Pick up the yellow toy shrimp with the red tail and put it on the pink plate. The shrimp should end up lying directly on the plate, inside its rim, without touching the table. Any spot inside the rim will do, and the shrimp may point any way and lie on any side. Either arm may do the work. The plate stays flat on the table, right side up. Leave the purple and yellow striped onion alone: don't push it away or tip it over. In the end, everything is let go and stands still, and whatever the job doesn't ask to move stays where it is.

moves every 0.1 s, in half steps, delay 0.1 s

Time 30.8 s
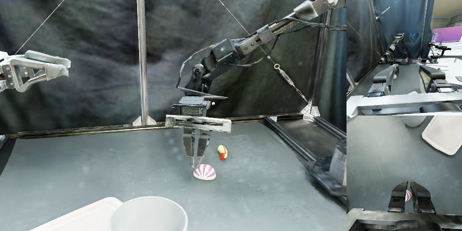C521 R514599417492587452403504525000 L456534394598490518518494402063

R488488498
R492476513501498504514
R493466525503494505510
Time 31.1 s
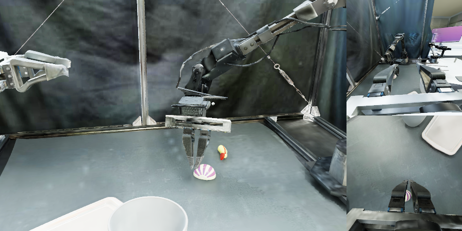C521 R514599417492587452403504524001 L456534394598490518518494402063

R504460558505488507514
R512458583508484510507
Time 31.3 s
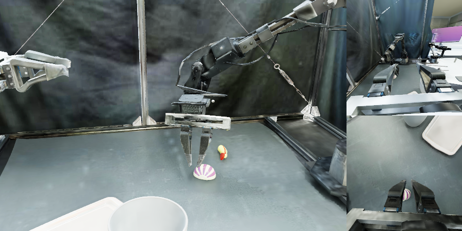C521 R514598419493588452403505522012 L456534394598490518518494402063

R523458608508482510514
R530456615510482510510
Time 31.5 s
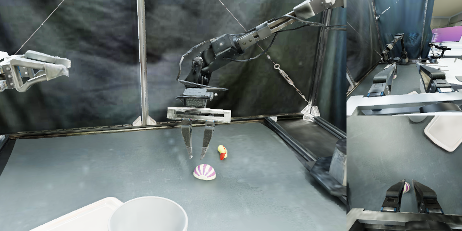C521 R516596426495588453401503517019 L456534394598490518518494402063

R542458617511482508514
R550462617511480506510
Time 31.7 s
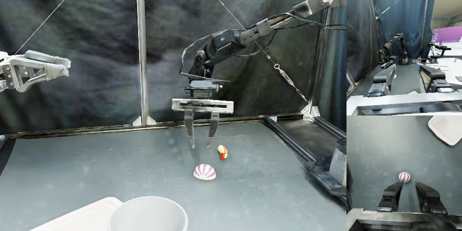C521 R520594436496589455401501511028 L456534394598490518518494402063

R550468604509482506514
R549472592507484505510
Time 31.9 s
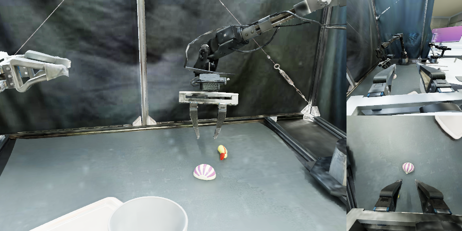C521 R525593446498590456400500505037 L456534394598490518518494402063

R544482573506488503514
R538488560506488503510
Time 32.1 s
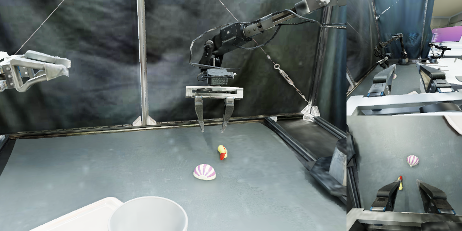C521 R529592453500590457400500500046 L456534394598490518518494402063

R529496542504492503505
R521502530504494503500
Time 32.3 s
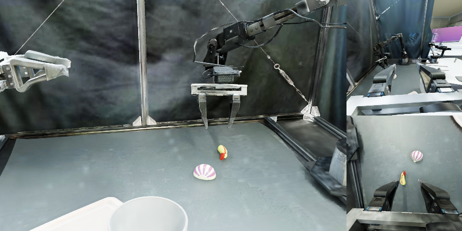C521 R533592458501591458400499497053 L456534394598490518518494402063

R513506519
R508506510
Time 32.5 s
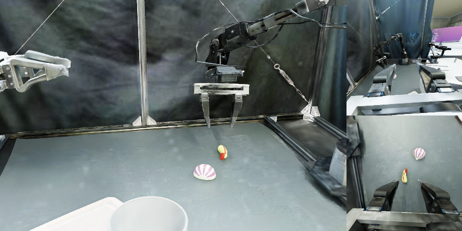C521 R535593460501591459400499495053 L456534394598490518518494402063

R506504503
R504502501
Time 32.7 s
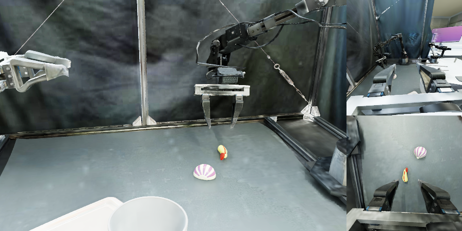C521 R535594461501591459400499495053 L456534394598490518518494402063

hold
R502496502
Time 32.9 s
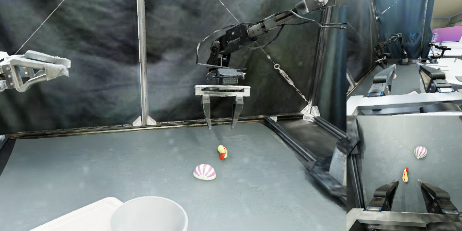C521 R535594460501591459400499495053 L456534394598490518518494402063

R502496502
R502496502
R502496502
R502496502
R502496502
R502494502
R502494502
R502494502
R500496500
R500496500
R500496500
R500496500
R500496500
R500496500
R500496500
R500496500
R500496500
R500496500
R500494500
R500494500
R500496500
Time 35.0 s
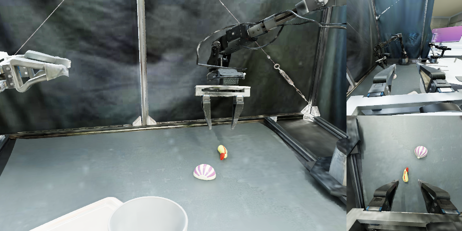C521 R535594461501591459400499495053 L456534394598490518518494402063

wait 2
R500510500500500500492
R500522502500500500492
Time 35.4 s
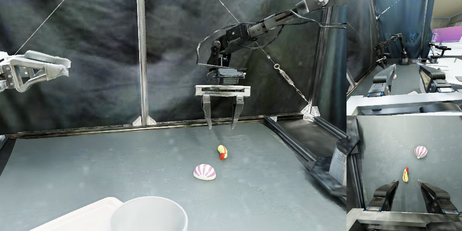C521 R536594461501591459400499495051 L456534394598490518518494402063

R501542508
R500558510
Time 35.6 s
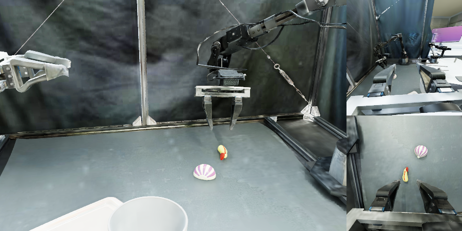C521 R535595461500592460400498494046 L456534394598490518518494402063

R501558504
R501552496
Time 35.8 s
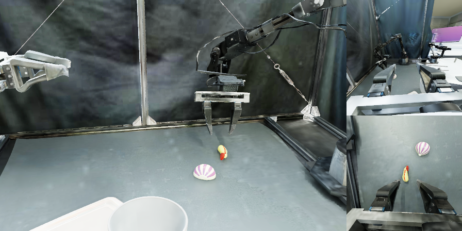C521 R535600462500592460400498494046 L456534394598490518518494402063

R502540490
R500534488
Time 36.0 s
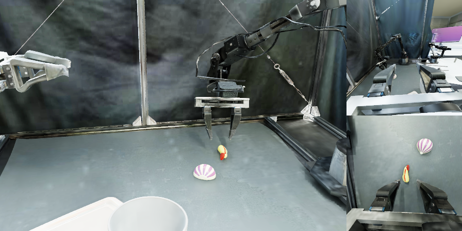C521 R536604462500592460400498495046 L456534394598490518518494402063

R500528490
R499524492
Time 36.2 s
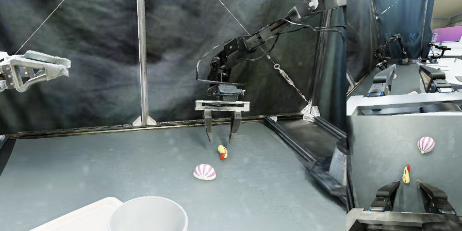C521 R536606462500592460400498495046 L456534394598490518518494402063

R497518491
R497514491
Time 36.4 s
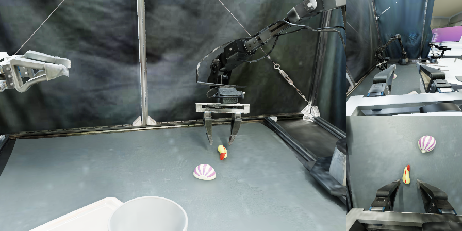C521 R536607462500592460400498495046 L456534394598490518518494402063

R498512489
R497512491
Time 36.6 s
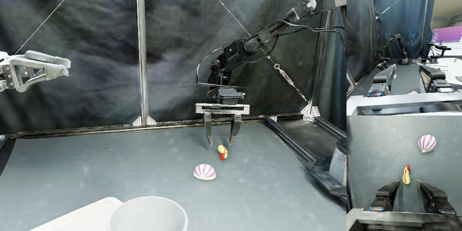C521 R536608462500592460400498496046 L456534394598490518518494402063

R497510491
R497508491
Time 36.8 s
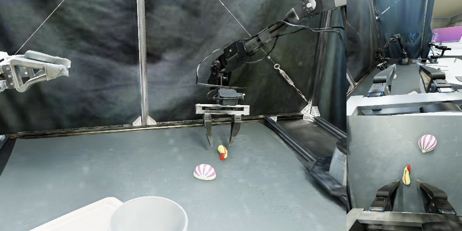C521 R536608462500592460400498496046 L456534394598490518518494402063

R497508491
R497508491
R497508491
R497508491
R497508491
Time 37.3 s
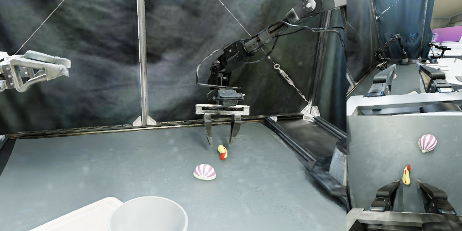C521 R536608462500592460400498496046 L456534394598490518518494402063

R499506494
R498502498
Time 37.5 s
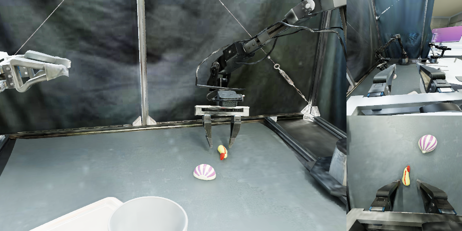C521 R536609461501592460400498495046 L456534394598490518518494402063

hold
R500504500
